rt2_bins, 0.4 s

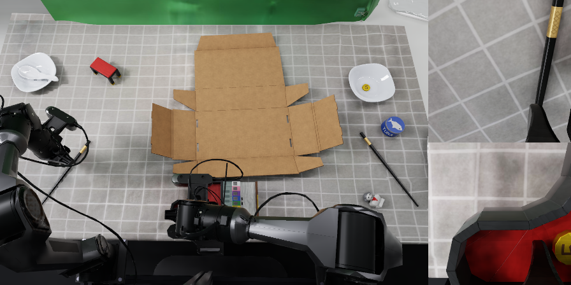R 103 50 74, 17 1 -98, 1 -100 0, 34. L 235 418 61, -8 5 -100, -50 -87 0, 21. Camera 2 2 856, 34 2 -94, 2 -100 -2

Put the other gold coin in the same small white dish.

0 128 128 129 127 128 129 173 128 128 128 128 128 128 201
